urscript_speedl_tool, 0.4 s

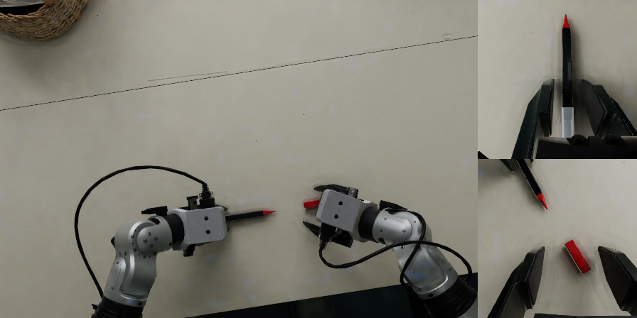R 127 835 -38, -67 72 20, 32 4 94, 55. L -26 841 -60, 70 71 9, 14 -1 -99, 29. Camera 853, 0 100 5, 100 0 0

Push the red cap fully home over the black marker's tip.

speedl(in_tool([-0.013, 0.004, 0.010, 0.49, 0.01, -0.50]), a=5) # right
rq_move(160) # right
speedl(in_tool([0.000, 0.000, 0.000, 0.00, 0.00, 0.00]), a=5) # left
rq_move(163) # left
